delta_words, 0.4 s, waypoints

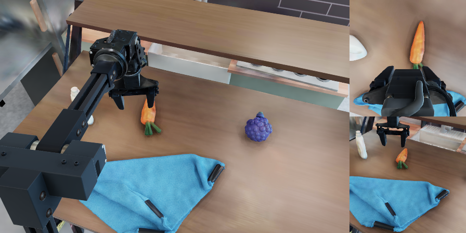R -82 467 406, -1 100 3, 100 1 9, 53. Camera 556, 0 79 62, 100 0 0

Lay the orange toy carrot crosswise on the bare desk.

R right 19 down 45 away 27 tipnear 1 cw 7
